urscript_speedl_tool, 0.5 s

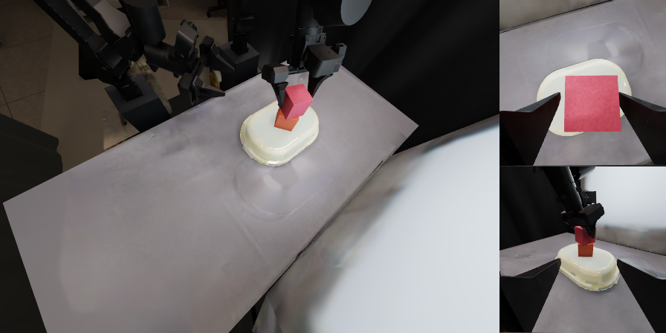R -36 285 346, 97 14 -22, -23 1 -97, 86. L 159 290 304, 15 89 -43, -94 -1 -35, 86. Camera 441, 10 94 33, 99 -11 0

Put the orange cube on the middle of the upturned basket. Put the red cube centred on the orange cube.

speedl(in_tool([0.000, 0.000, 0.000, 0.00, 0.00, 0.00]), a=5) # right
rq_move(1) # right
speedl(in_tool([0.000, 0.000, -0.047, 0.01, 0.00, 0.00]), a=5) # left
rq_move(1) # left
